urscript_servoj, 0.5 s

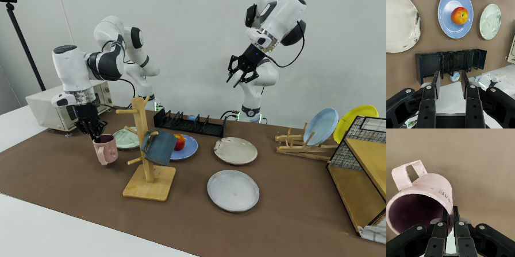R joints 11 35 2 -77 1 113 9, 710 -225 117, 1 3 -100, 7 -100 -3, 9. L joints 1 -28 -1 -133 -34 102 8, 408 272 309, 3 -54 -84, 4 -84 54, 34. Camera 1190 318 529, -83 -23 -51, -27 96 0
servoj([0.1985, 0.6186, 0.0313, -1.3474, 0.0155, 1.9792, 0.1508]) # right
rq_move(230) # right
servoj([0.0212, -0.4970, -0.0197, -2.3152, -0.5938, 1.7747, 0.1445]) # left
rq_move(156) # left

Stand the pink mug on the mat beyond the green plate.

servoj([0.2007, 0.6884, 0.0265, -1.2836, 0.0120, 1.9427, 0.1674]) # right
rq_move(254) # right
rq_move(157) # left
